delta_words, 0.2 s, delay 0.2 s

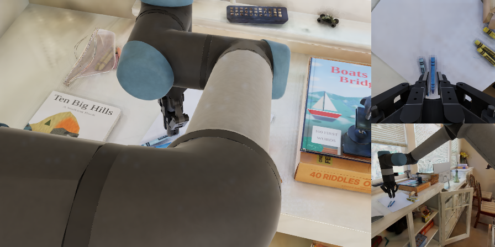R -30 686 615, 0 100 -1, 34 -1 -94, 14. Camera 750, 0 74 67, 100 0 0

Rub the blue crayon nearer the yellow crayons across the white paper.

R right 2 down 9 away 1 tipaway 0 close 1
